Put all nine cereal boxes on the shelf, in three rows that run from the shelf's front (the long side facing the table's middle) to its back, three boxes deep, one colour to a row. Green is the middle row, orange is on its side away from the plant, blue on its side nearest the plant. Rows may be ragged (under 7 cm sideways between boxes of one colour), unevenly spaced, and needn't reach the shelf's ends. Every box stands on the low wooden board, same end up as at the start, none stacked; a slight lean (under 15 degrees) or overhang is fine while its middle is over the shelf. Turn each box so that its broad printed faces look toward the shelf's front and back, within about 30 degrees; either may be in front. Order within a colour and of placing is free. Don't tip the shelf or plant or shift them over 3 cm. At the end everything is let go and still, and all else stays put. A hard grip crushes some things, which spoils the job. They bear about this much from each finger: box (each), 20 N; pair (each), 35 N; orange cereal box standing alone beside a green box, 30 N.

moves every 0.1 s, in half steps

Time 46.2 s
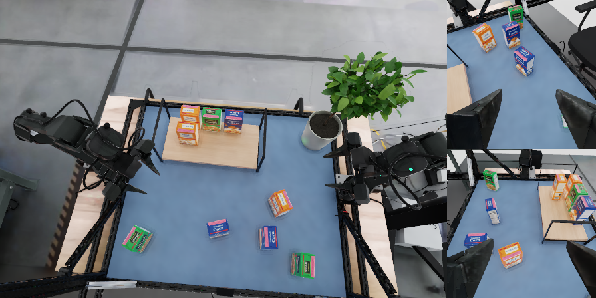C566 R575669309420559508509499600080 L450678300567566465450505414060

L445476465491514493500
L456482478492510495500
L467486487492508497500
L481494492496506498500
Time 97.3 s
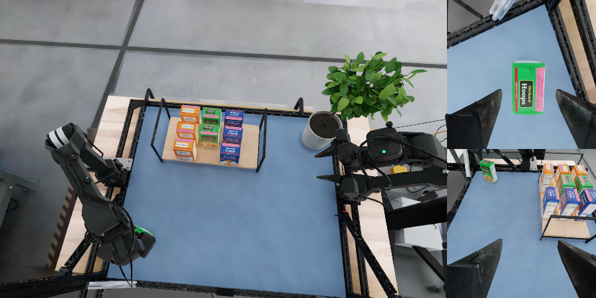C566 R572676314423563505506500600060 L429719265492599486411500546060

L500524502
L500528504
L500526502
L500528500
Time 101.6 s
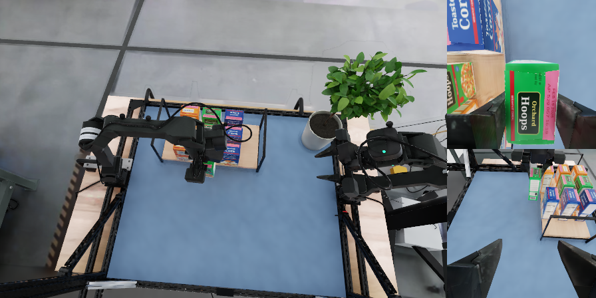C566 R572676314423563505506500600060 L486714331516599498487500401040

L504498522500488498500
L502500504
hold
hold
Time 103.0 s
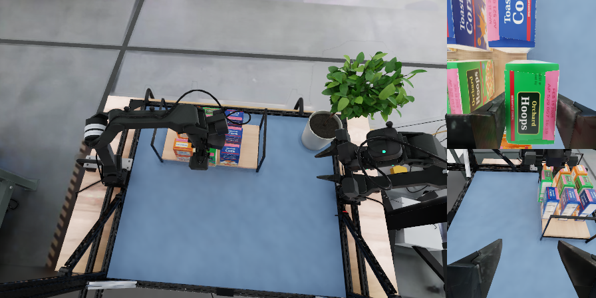C566 R572676314423563505506500600060 L487716342517599499490500400040

L504506526
L504508526
L503512514
L500518504
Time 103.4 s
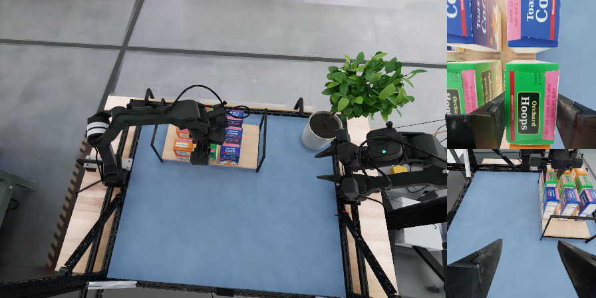C566 R572676314423563505506500600060 L488717346517599499490500400040

L500516500
L500512500
L500506500
L500504498
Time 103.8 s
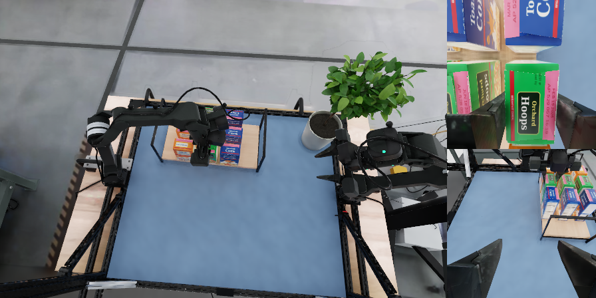C566 R572676314423563505506500600060 L488720346517599499490500400040

L500500498500502500514
L500500500500502500514
L500488500500500500509
L500476500
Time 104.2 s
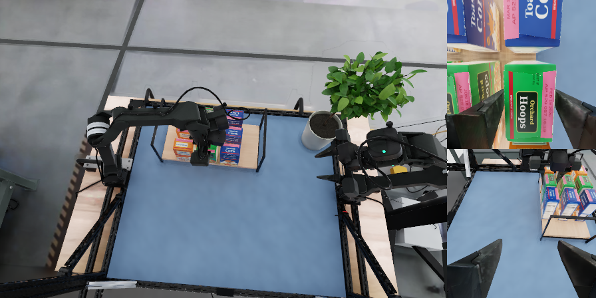C566 R572676314423563505506500600060 L488718346517599498490500401053

L500472500
L500472500500500500508
L498472500500500500508
L500468500500500500506
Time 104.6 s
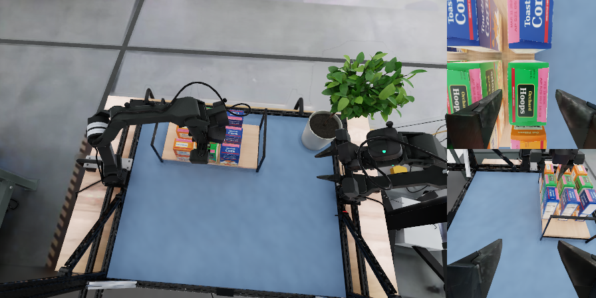C566 R572676314423563505506500600060 L488713346517599498490500401060

L498470500
L498468502
L500474498
L500488500
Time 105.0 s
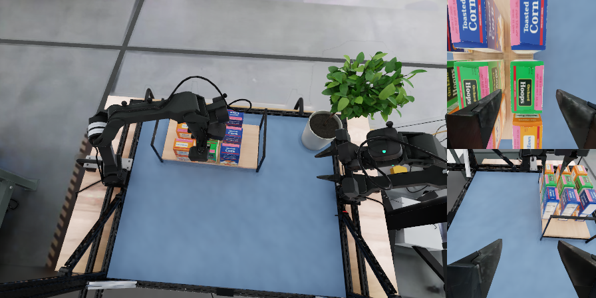C566 R572676314423563505506500600060 L488707346517599498490500401060

hold
hold
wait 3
L494492497500500496500
L484470497503496488500
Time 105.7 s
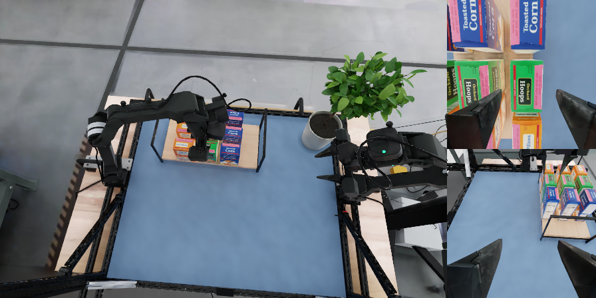C566 R572676314423563505506500600060 L487706346518598499490500401060

L468448495504490480500
L454430494506486472500
L444426493505484468500
L441430491505486466500
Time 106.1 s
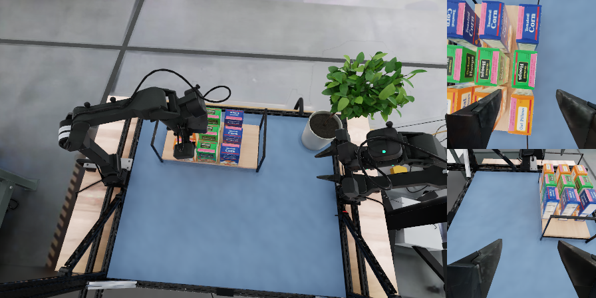C566 R572676314423563505506500600060 L478693345537593505500505400060

L443440489503486468500
L451456492502488474500
L468474495501492484500
L486490497501498494500
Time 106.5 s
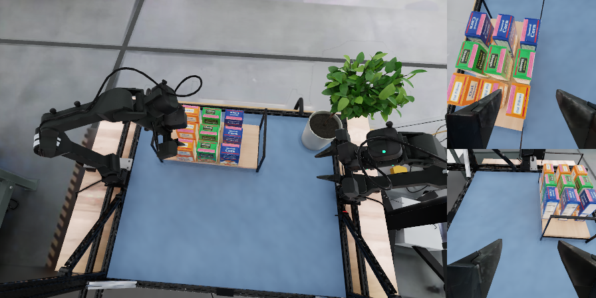C566 R572676314423563505506500600060 L470685343550586509507506400060

hold
hold
hold
hold
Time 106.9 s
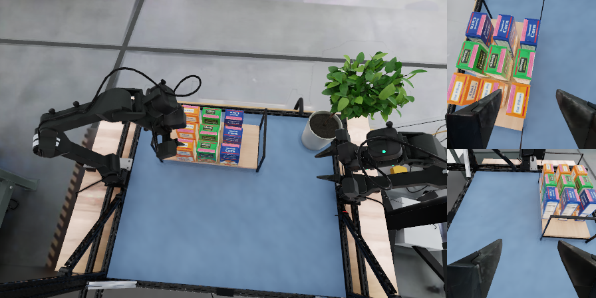C566 R572676314423563505506500600060 L470685343550586509507506400060

hold
hold
hold
hold
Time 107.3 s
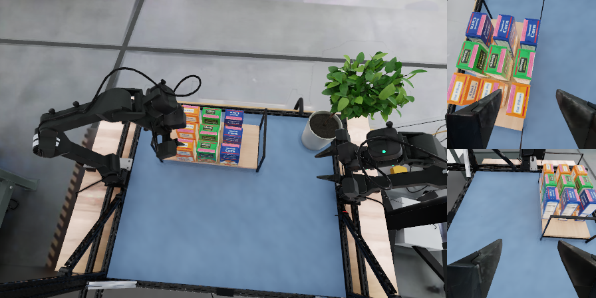C566 R572676314423563505506500600060 L470685343550586509507506400060

hold
hold
hold
hold
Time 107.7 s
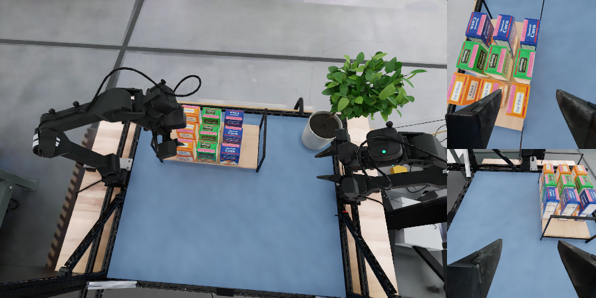C566 R572676314423563505506500600060 L470685343550586509507506400060

done
